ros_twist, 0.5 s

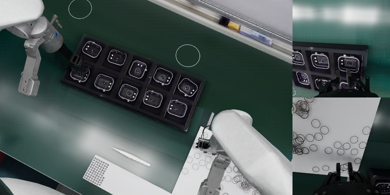R 355 -212 47, 0 0 -100, -23 97 0, 16. L 389 227 64, 2 -29 -96, -9 95 -29, 14. Camera 171 -111 953, 25 13 -96, 46 -89 0

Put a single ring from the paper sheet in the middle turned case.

right_twist: {linear: {x: 0.005, y: 0.043, z: 0.032}, angular: {x: 0.02, y: -0.03, z: -0.01}}
right_gripper: {position: 0.012}
left_twist: {linear: {x: 0.001, y: 0.027, z: 0.038}, angular: {x: 0.03, y: 0.00, z: 0.00}}
left_gripper: {position: 0.049}
